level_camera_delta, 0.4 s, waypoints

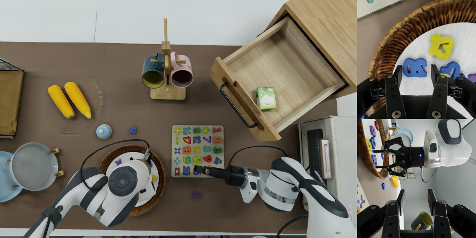R 73 722 -77, -97 -15 20, 16 -99 2, 41. L -135 827 -82, 0 100 0, -36 0 -93, 49. Camera 859, 0 99 15, 100 0 0

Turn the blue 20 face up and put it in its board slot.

R500480508503503503499 L503501502500501500501
